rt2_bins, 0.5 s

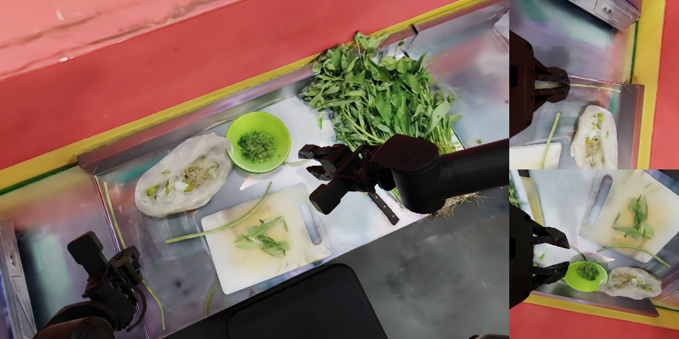R 458 -141 94, 45 26 -85, 81 29 51, 35. L 431 367 62, 47 5 -88, 13 -99 1, 4. Camera 266 94 970, 25 -12 -96, -40 -92 1

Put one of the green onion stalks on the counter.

0 138 140 124 122 121 152 160 129 130 109 129 128 130 252
